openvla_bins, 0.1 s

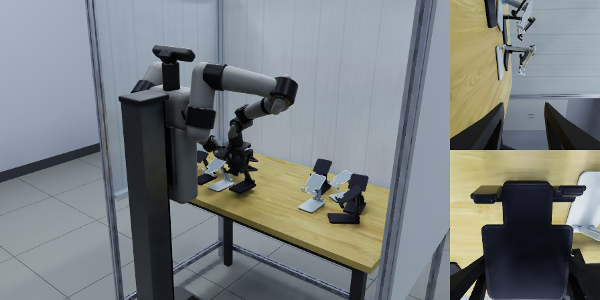R 59 55 1826, 15 87 48, -77 -20 61, 67. L 134 68 1958, 82 19 -53, 0 -94 -34, 38. Camera 821, 0 -94 -34

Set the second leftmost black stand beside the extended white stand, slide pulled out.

127 130 129 128 128 128 148 128 128 128 128 128 128 109
